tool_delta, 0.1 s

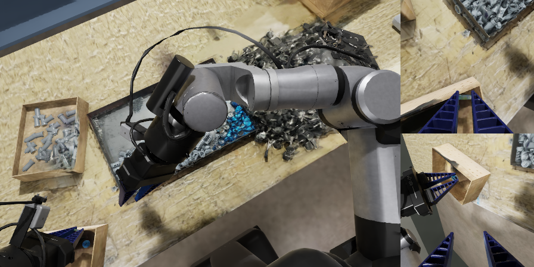R -144 559 25, -58 64 -50, 60 75 26, 39. L -287 653 -42, 26 88 40, 96 -19 -21, 18. Camera 757, 1 96 29, 100 -1 0

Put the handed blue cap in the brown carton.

R500500500500500500501 L466451471526482487482
